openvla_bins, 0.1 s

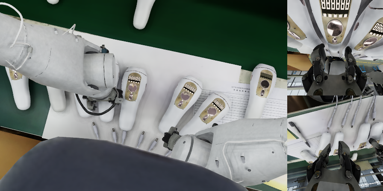R 89 121 866, -9 -1 100, -92 -38 -9, 24. L -110 16 927, 1 28 96, 100 -4 0, 59. Camera 974, 0 -16 -99

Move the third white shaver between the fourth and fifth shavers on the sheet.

128 128 128 128 128 128 51 128 129 133 128 128 128 124
